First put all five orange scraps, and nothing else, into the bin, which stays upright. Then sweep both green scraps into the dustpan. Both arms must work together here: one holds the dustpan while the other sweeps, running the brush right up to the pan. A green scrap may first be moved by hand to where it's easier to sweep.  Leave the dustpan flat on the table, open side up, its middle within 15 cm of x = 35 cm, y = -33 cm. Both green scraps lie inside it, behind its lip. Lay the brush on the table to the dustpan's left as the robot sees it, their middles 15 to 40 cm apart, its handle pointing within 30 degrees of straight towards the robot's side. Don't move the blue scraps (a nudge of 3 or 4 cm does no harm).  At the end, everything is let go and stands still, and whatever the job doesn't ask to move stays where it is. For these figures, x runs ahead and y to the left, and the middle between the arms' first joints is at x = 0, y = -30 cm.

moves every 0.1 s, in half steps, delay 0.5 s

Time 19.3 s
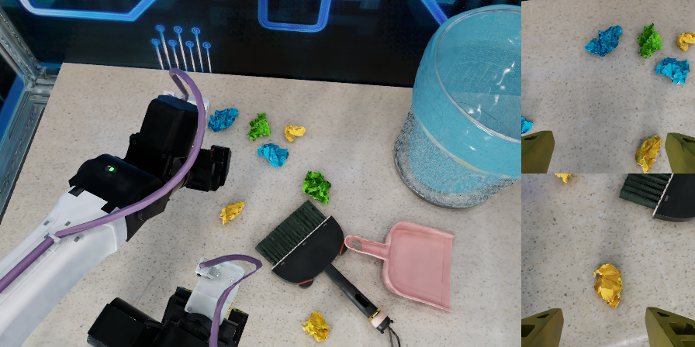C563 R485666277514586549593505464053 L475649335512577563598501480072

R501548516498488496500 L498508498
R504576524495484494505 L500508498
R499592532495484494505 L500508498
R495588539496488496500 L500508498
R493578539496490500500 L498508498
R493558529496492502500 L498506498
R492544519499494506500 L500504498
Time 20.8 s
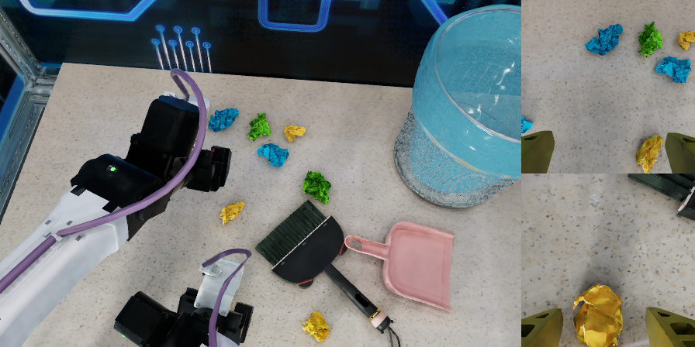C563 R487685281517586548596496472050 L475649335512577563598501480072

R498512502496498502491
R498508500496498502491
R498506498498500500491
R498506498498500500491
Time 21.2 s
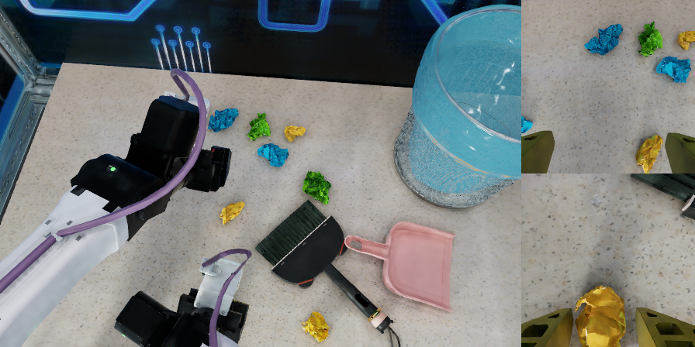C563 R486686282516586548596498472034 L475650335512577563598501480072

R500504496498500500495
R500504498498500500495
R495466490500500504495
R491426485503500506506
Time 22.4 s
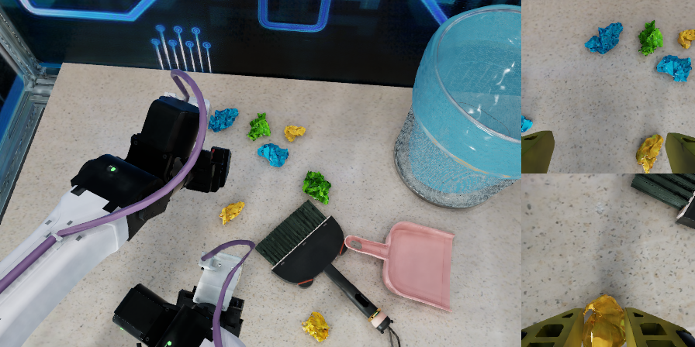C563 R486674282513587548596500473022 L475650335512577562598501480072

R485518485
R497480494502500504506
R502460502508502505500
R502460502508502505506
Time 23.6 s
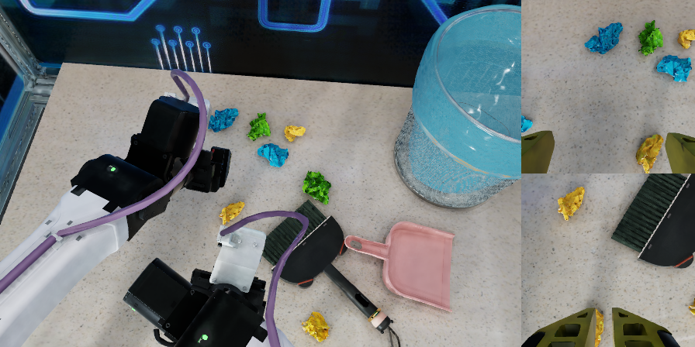C563 R493657286510585552597503475005 L475650335512577562598501480072

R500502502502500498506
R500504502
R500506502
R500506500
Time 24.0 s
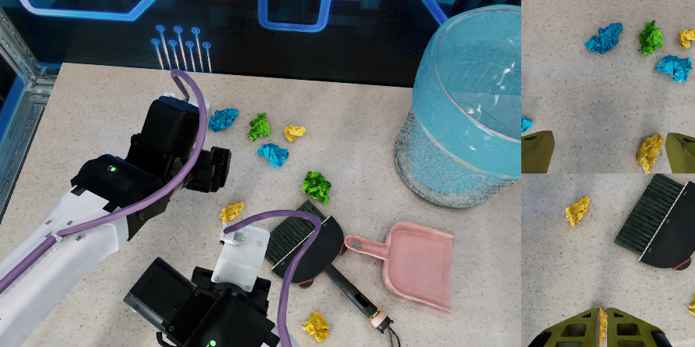C563 R493653286508584554596507475000 L475650335512577562598501480072

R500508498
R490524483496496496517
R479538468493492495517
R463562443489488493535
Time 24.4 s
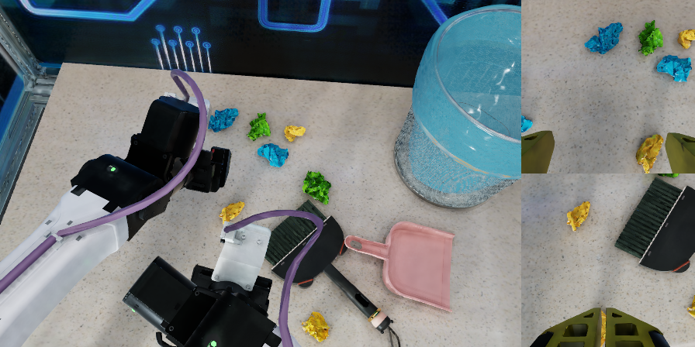C563 R493653286509583555596507474000 L475650335512577562598501480072

R451584426485484491525
R451592428485486491528
R456594438485488491516
R471576462488494495508
R482558478490496499500
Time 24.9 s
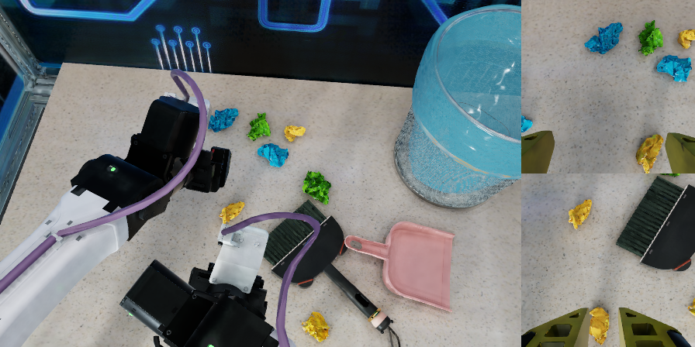C563 R491653283508583555597506477029 L475650335512577562598501480072

R491544487492498501500
R493542489492498499500
R493538489490498499500
R491534489492500501500
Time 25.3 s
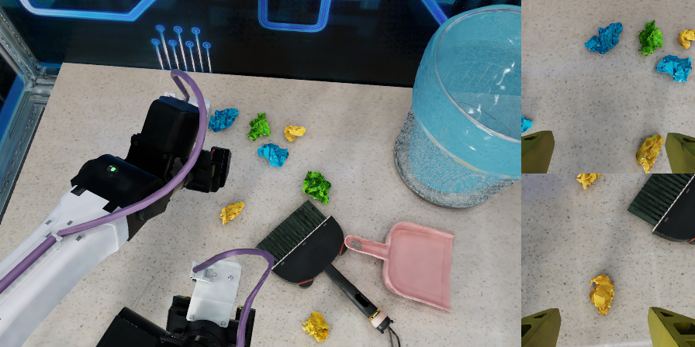C563 R485661274508585553599501484056 L475650335512577562598501480072

R493534489492500499500
R495528490494500499500
R497518492
R497506494
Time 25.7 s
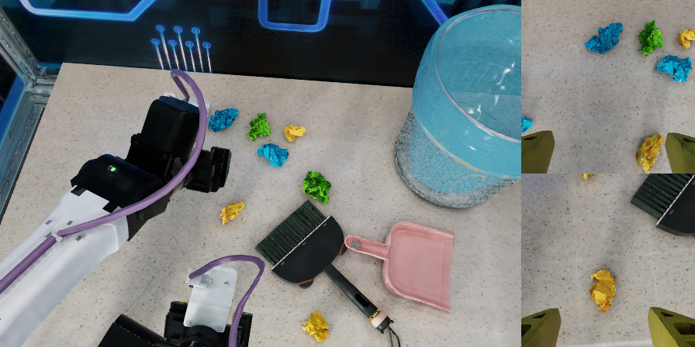C563 R485663274508585552599501484056 L475650335512577562598501480072

hold
hold
hold
hold
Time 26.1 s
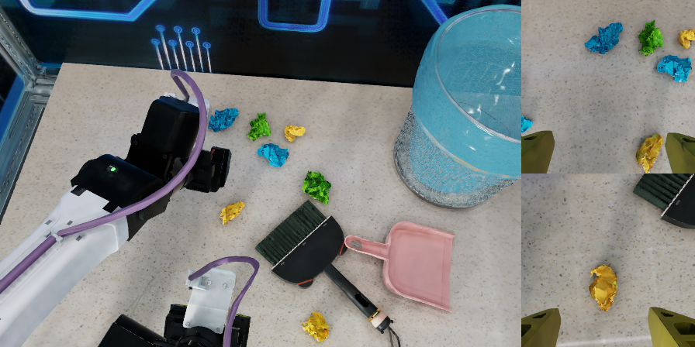C563 R484667273508587549599500484056 L475650335512577562598501480072

R501524510
R500550518
R500576526498500498500
R499590534498498496500
R499578538498498496500
R501562538498498498500
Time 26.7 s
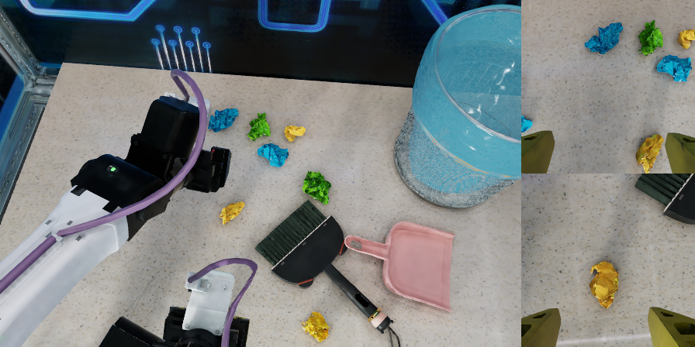C563 R484668273508587550599501484056 L475650335512577562598501480072

R501542530
R502532520
R503524514500498498495
R503518512500498498495
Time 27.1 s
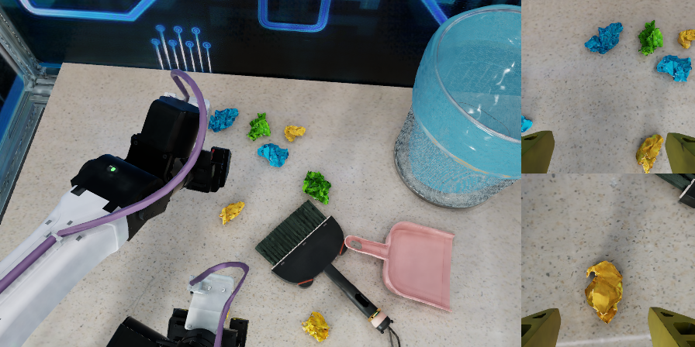C563 R484681274510587548599498484056 L475650335512577562598501480072

R505512512500498498491
R505506512500498498491
R507504511500498498491
R507504509500498498491
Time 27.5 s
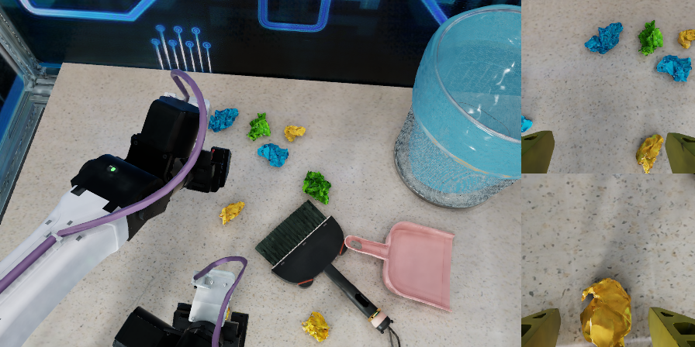C563 R484686277509587547599498484055 L475650335512577562598501480072

R509504509500498498491
R509504507500500498491
R507502505500500498491
R504502504500500498491
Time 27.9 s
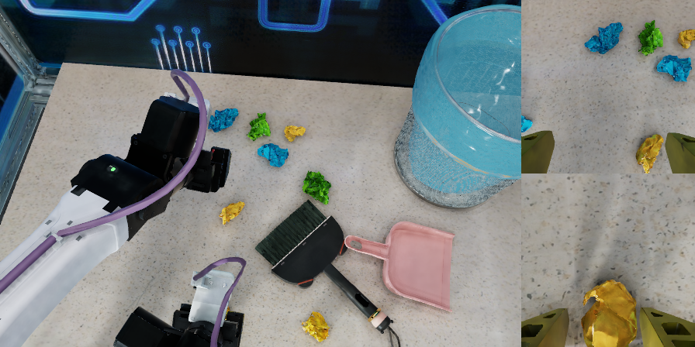C563 R483687277509587548599499484040 L475650335512577562598501480072

R504502502500500498495
R502502500500500498495
R499460492500500502495
R495420486502500504506
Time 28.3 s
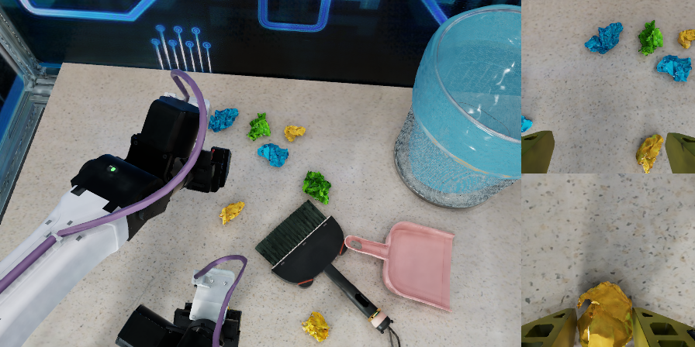C563 R484688278509587548599498484034 L475650335512577562598501480072

R503366484507500505500
R513312483509500507500
R536280503517500511500
R562276521525502508500
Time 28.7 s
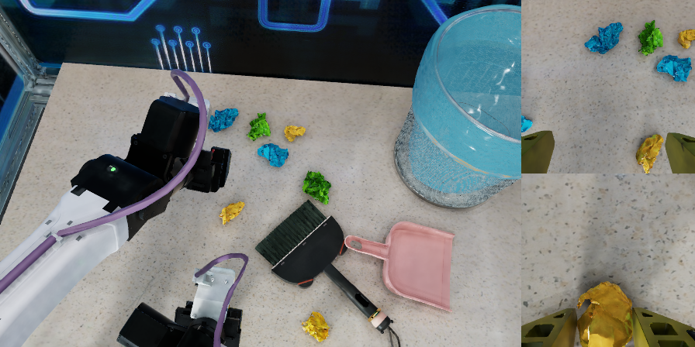C563 R484688278509587548599498485034 L475650335512577562598501480072

R596308542528502500500
R618336562531502491500
R627352573533502487500
R629360569533500485500
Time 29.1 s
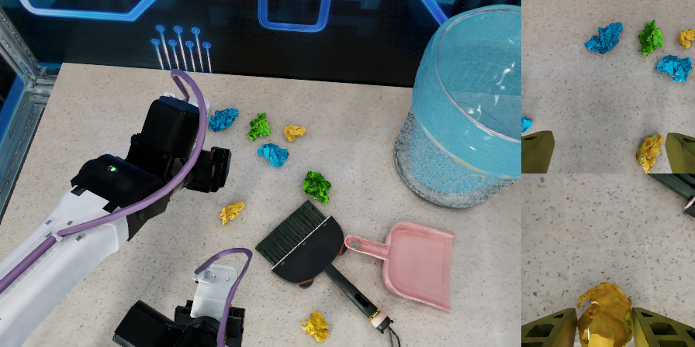C563 R486668278506586550599502485034 L475650335512577562598501480072

R620362568533498485500
R618360568535496485500
R613358570537496489500 L528508498
R607354575539496491500 L558516495
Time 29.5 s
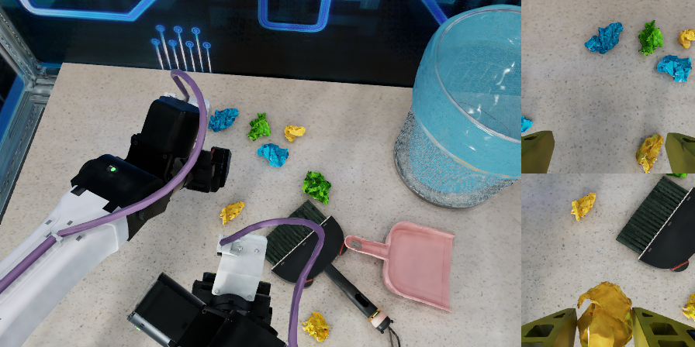C563 R501647288507580560598504483034 L475650335512577562598501480072

R603354579539496492500 L606528493
R602354581540496494500 L636528496
R600348584542494498500 L652520499508496499500
R596338582544492502500 L650516499508492499500
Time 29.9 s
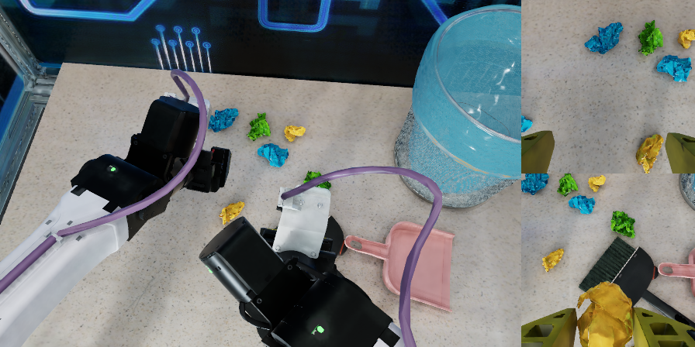C563 R518634298513574566599498483034 L476650335512577562598501480072

R578344569543490506500 L641516502508488499500
R559352559541488508500 L631520502506486501500
R523380534533486509500 L600518499504486504500
R497402516529488509500 L572514500503488506500
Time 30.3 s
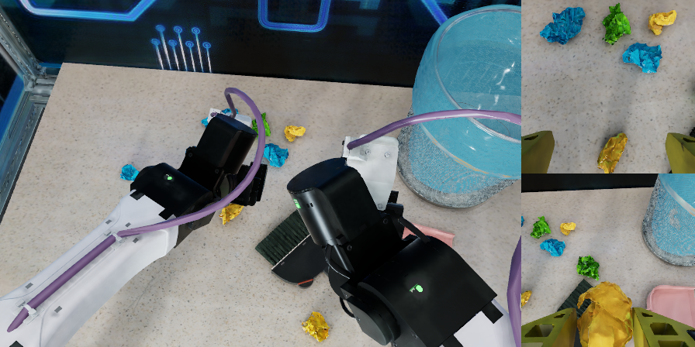C563 R538623311520566572598492481034 L497659331515579559597500475072

R484420505525488510500 L526504500503488506500
R482426502523492510500 L500494504503490506500
R484426499523494510500 L484490503503490506500
R486426499523494510500 L485486509505492506500
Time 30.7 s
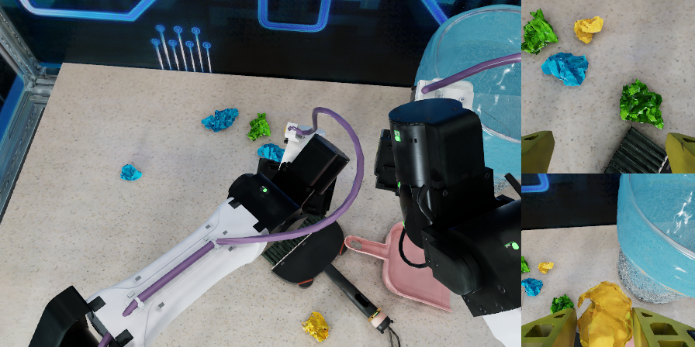C563 R552612321520559578598492480034 L524664331517578561597498475072

R488430499521496510500 L489486511506494503500
R492442495517496509500 L491484511506494503500
R493460495512498505500 L493488511506496501500
R496486496 L497490508
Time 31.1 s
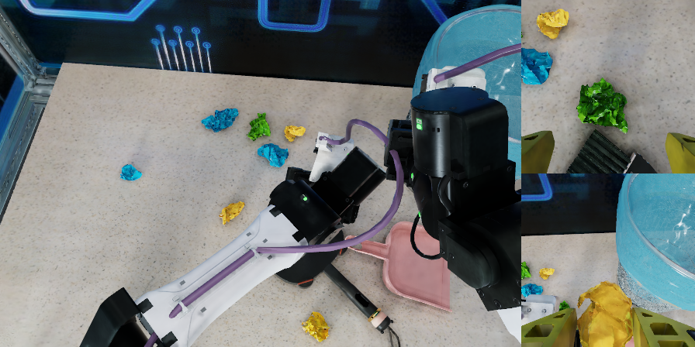C563 R552611322518558579598492483034 L529667329515579560597499477072

R496506502 L496498504
R498516502
R500516502
R500516502
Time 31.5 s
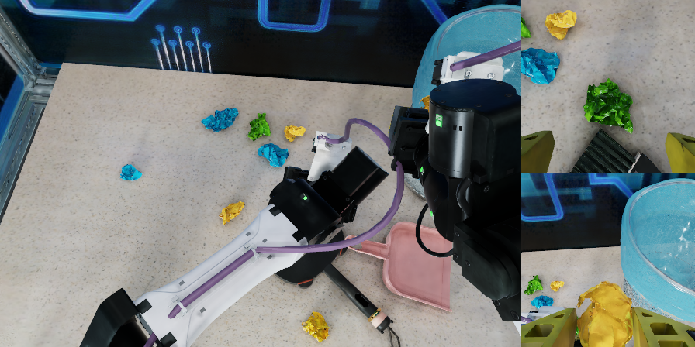C563 R551601322515551585599498484034 L528665330513578562598501479072

R500516502
R500516502
R500514502
R500514502
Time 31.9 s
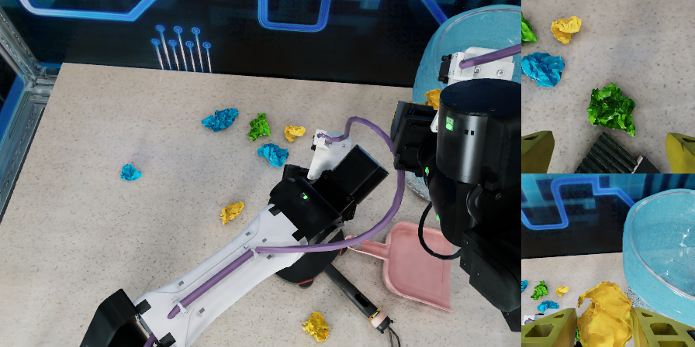C563 R551601322514550586599499484034 L528665330512577562598501480072

R500514502
R500514502
R500512502
R500510502
R500508502
R500506502
R500504502 L502496500
L502496500
L502496500
L502496500
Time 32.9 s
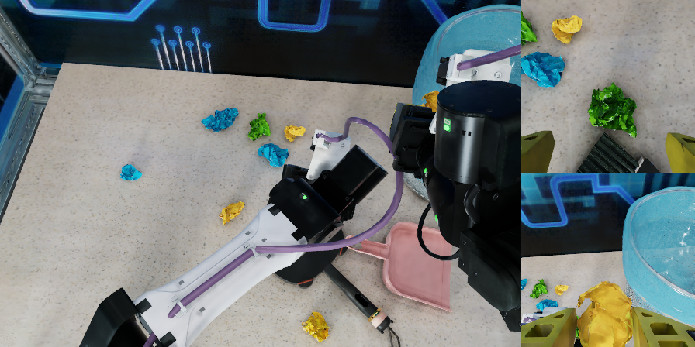C563 R551601322514550585599498484034 L528665330512577562598501480072

L502496500
L503522510500500500508
L506550522500500500508
L507576534500500500507
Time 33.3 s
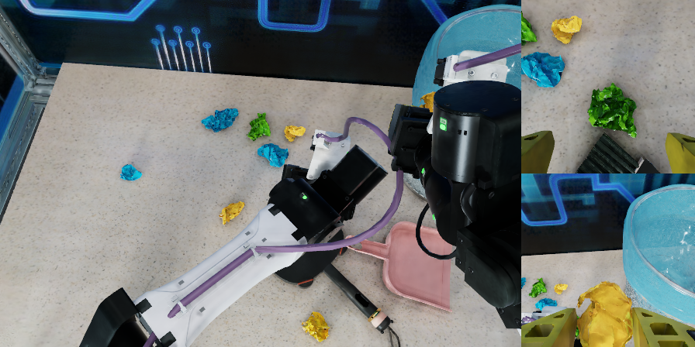C563 R551602322514551585599498484034 L528665330512577562598501480074

L508606541
L509606537
L513586533
L518548522502506498500
L522524516503506494500
L521512512503506494495
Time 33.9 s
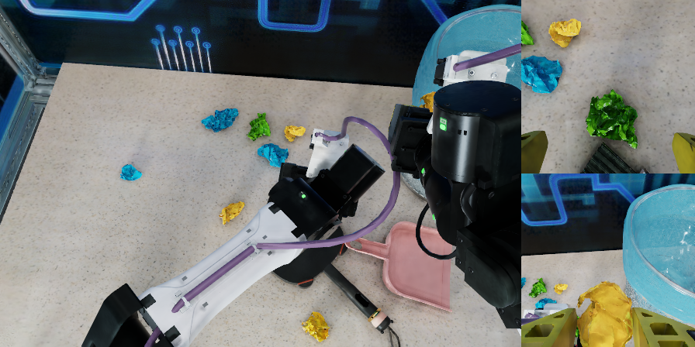C563 R551602322514551585599498484034 L527675335510577562598502482083

L517516507502504496495
L512520503500504498491
L510522501498504500491
L508524501498504500491
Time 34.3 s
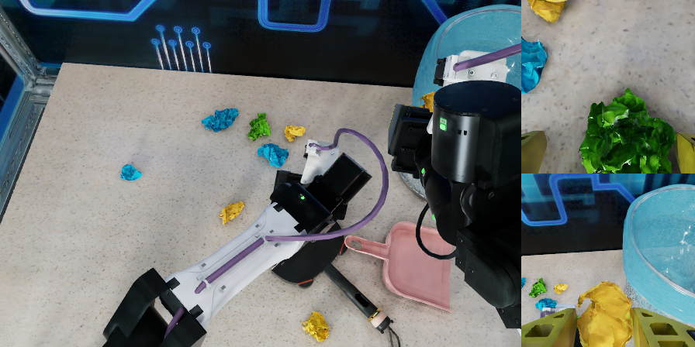C563 R551602322514551585599498484034 L527684337509578562598503482083

L508524499498504500491
L508522499498504500491
L508522499496504500491
L506522499496504500491
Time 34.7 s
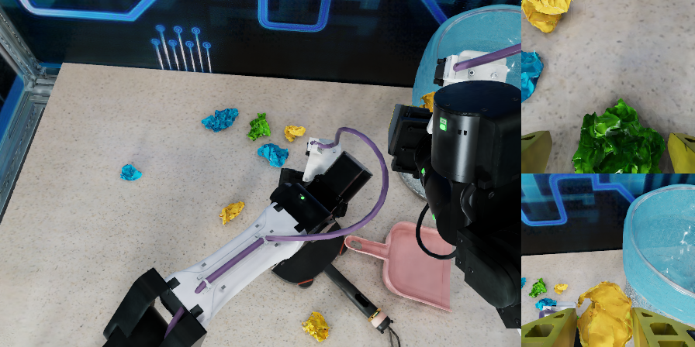C563 R551602322514551585599498484034 L528683338510577563598501482071

L506514499498504500491
L502500500500502500491
L502498500500502500491
L500498500500500500491
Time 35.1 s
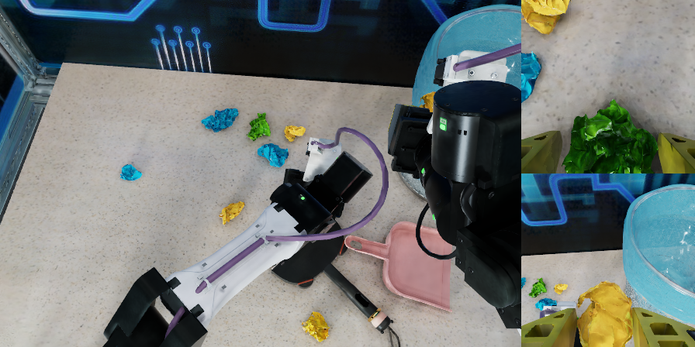C563 R551602322514551585599498484034 L528684338511577563598501482058

L500498500500500500491
L500498500500500500491
L500498500500500500495
L500498500500500500495
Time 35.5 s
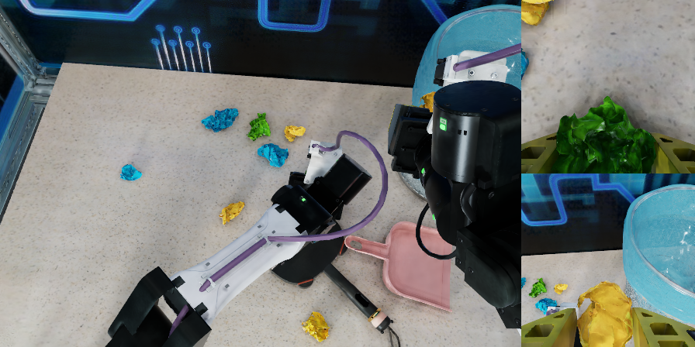C563 R551602322514551585599498484034 L529686338512577562598501480045

L500456502504500496495
L502416504507500493506
L500350500513498487500
L496284496519498482500
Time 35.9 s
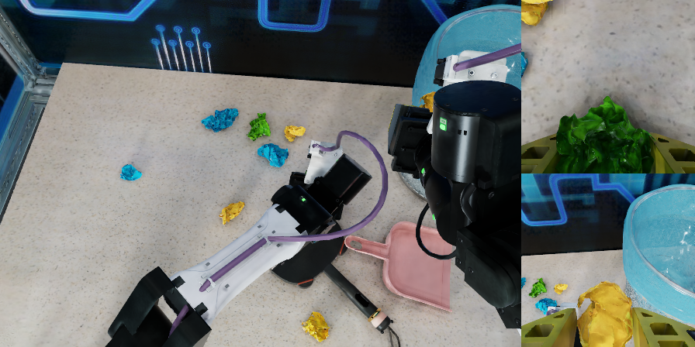C563 R551602322514551585599498484034 L529686338512577562598501480044

L471268470518490480500
L451276446520484480500
L418350411511474487500
L400428394506466495500
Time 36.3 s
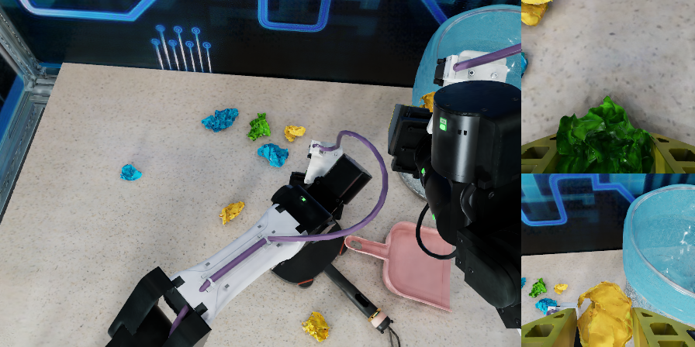C563 R551602322514551585599498484034 L529685338512577562598501480044

L402492388500462500500
L406516388498460502500
L418514409502462500500
L425504426504464500500
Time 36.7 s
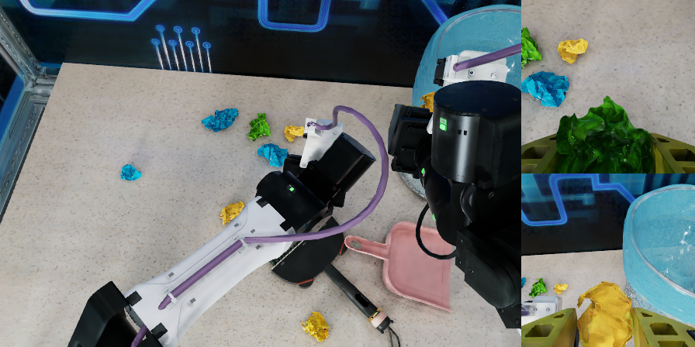C563 R551602322514551585599498484034 L520656330513573567599496486044

L448484458510474497500
L466472477512482497500
L477464488512488497500
L483460491512490497500
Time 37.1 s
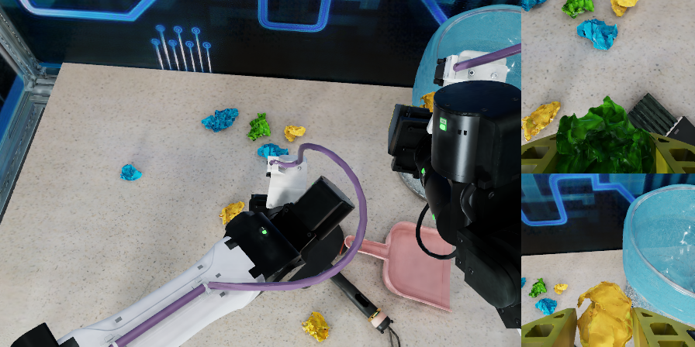C563 R551602322514551585599498484034 L507665313499578563600501500044

L485460491512492497500
L485460491510492497500
L489464493510494497500
L492476495506496499500
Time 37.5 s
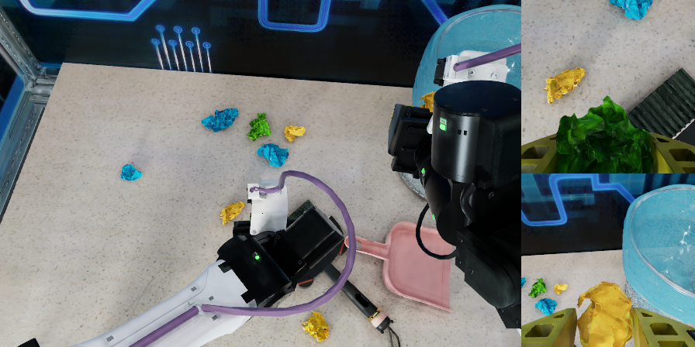C563 R551602322514551585599498484034 L503667310495578562600502506044

L492494497
L494506497
L496510496
L496510496
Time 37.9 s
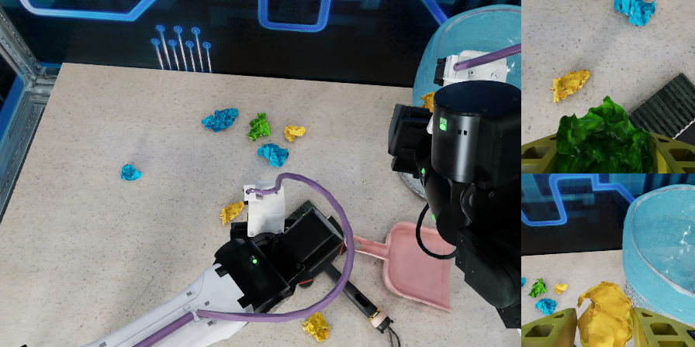C563 R551602322514550585599498484034 L503662309495576565600499509044

L496510496
L498510496
L498508498
L500506498
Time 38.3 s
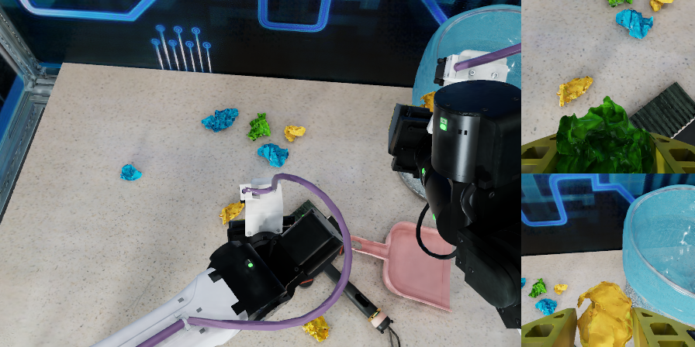C563 R551602322514550585599498484034 L502661309494574567599499510044

L500506500
L500504500
L502504500
L502504500
L502504500
L502504500
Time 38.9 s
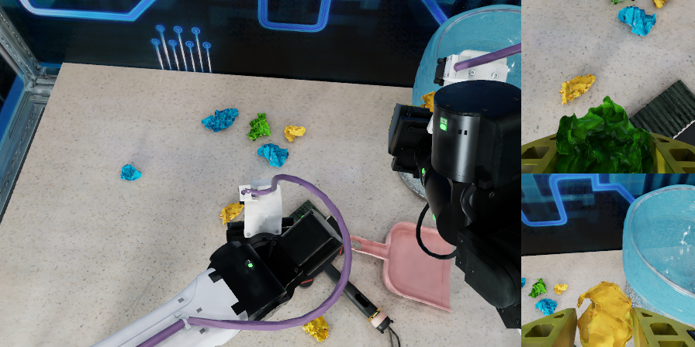C563 R551602322514550585599498484034 L502661309493575566599500510044

L502504500
L502504500
L502504500
L502504500
R522490516506500499500 L493494491500498498500
R543480532512500499500 L484486481502496496500
R578476559516498499500 L469486465502490496500
R606472585520498500500 L460478451503486494500
R616478604518494502500 L451466446505482492500
R612478611516488503500 L445462445507480491500
R606478613516484505500 L437470441505476493500
R604480609514482505500 L432478440506474495500
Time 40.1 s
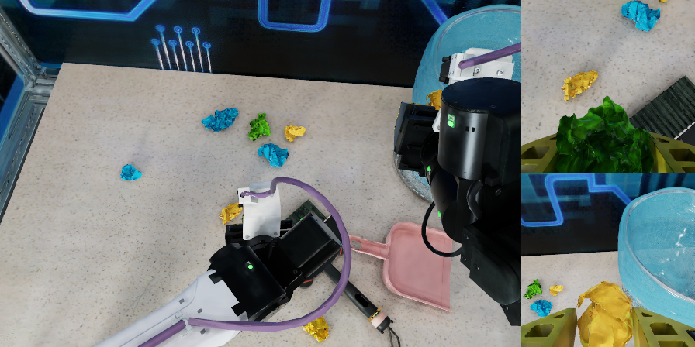C563 R557601324517549585598496482034 L499664306491576564599502511044

R591506600507482505500 L430484436504474498500
R578538589496482504500 L426486432504474498500
R544582562483482508500 L424490430504472498500
R518614541471484509500 L419496429504472500500
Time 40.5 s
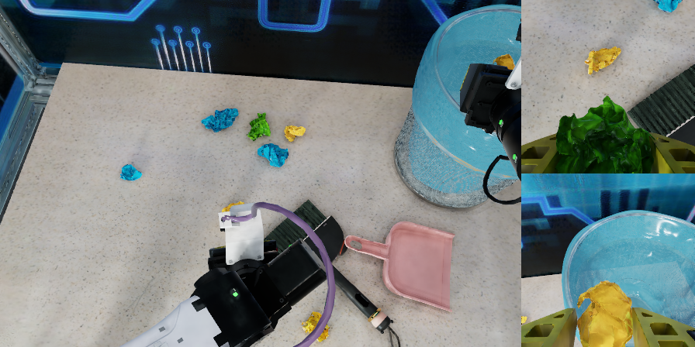C563 R581601340522546586597496477034 L493663297489576564598500518044

R498630520465486511500 L416522439502472502500
R491626513465488511500 L411546448502472504500
R491614509467490511500 L426564476502476504500
R493602509471492511500 L448570503506484499500
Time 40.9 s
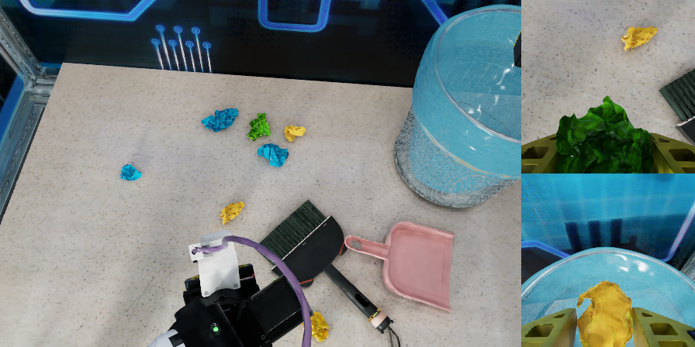C563 R599605356520546586598497479034 L483664284482577561596500529044

R492568503481492508525 L478560528511490493500
R492544497487492507525 L489562539511492491500
R491468489507492505514 L497548534509496493500
R490408483522492504500 L500534524508500495500
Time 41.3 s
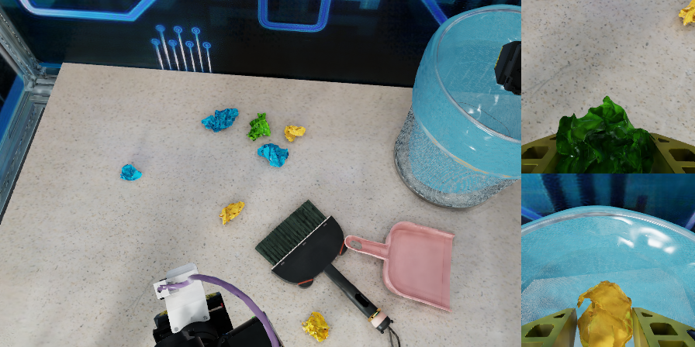C563 R599622358517560578598496481034 L471672275472578555592506538044

R488366481536492501500 L504518518508502497500
R486326479548492500500 L501514514506500499500
R449310492554490497500 L497510510504500502525
R412322502552486499500 L493506509504500504525
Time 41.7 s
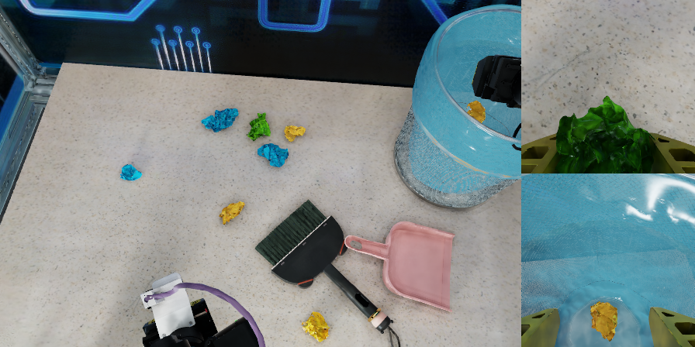C563 R599629359516566574598496482058 L467683277471578555590503543044

R363374512540482500500 L498466498506500499514
R329410517532480501500 L503428490506500497500
R321434514529482506500 L505390486506500501500
R331442515527486508500 L511358489506502501500
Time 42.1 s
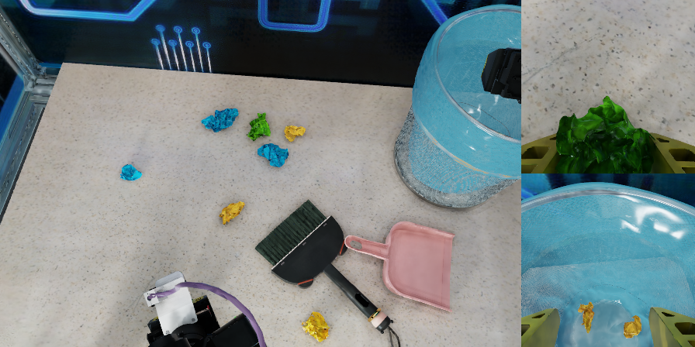C563 R596612356516554583598497483058 L469685279474578557591500542061

R349476517521490510500 L502374544507510505500
R359512522515492511500 L480402590507516511500
R378576529497494508500 L466436636508524517495
R390628532482494504500 L476448663509532513495
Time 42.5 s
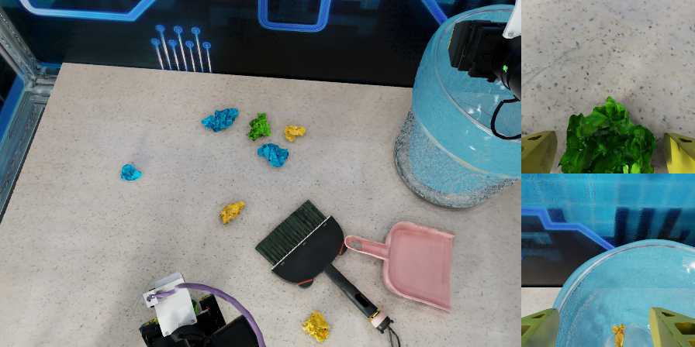C563 R567604358504546589600496497058 L471677277476578558591498541068

R414670530470494501500 L500450681513542507493
R432676522466496499500 L519454689514548501495
R449672511472496500500 L523458691516550501500
R454672506476496502500 L525454693518550498500
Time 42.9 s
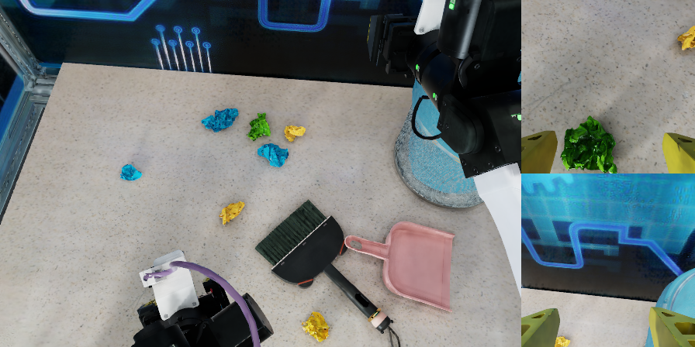C563 R544602358497541591600498505058 L468666287475576559592501538067

R456674504480496504500 L527450696520550496500
R451666512487494507500 L525446697520550494500
R453642516493494509500 L523446691520548494500
R457622516495494508500 L520448681520548494500
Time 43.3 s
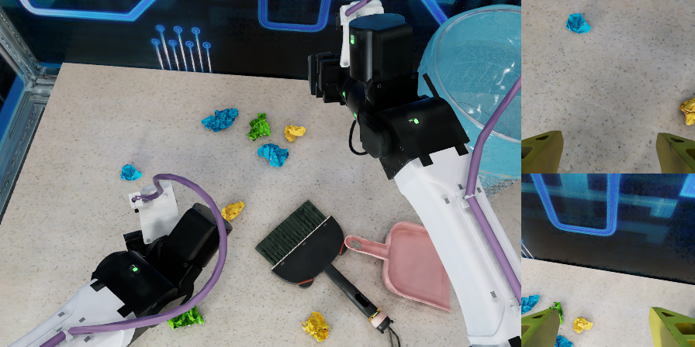C563 R531634361494559581599495510058 L463662317481574565597505524060

R467574513499496510500 L519454651518542494500
R475536510503496512500 L519462623516538495500
R481514508505498512500 L518470573512528495500
R482510506503498512500 L519480536508522497500
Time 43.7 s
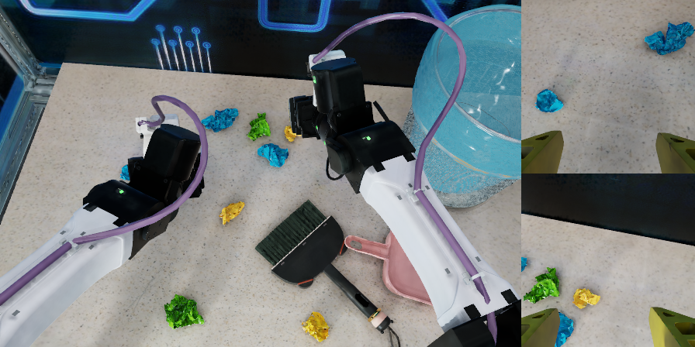C563 R526659361495568573599494513058 L462658346493571570600503507060

R484514503501496510500 L515486515504514498500
R484514501501496510500 L513484515506510495500
R486516499501496508500 L511482515506508495500
R490514499499498506500 L512482517508508495500
